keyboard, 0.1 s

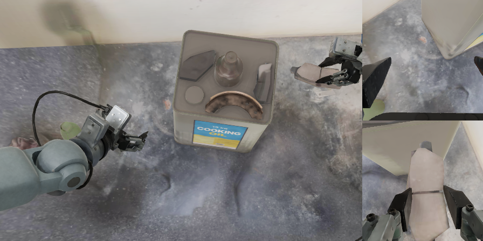R 335 1085 415, -46 88 9, 22 1 97, 40. L -121 1149 313, 36 78 51, 82 0 -58, 94. Camera 1437, 0 96 26, 100 0 0

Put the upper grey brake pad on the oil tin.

R> a6 r7 w6 q1 l1 x40 L> a12 f8 e1
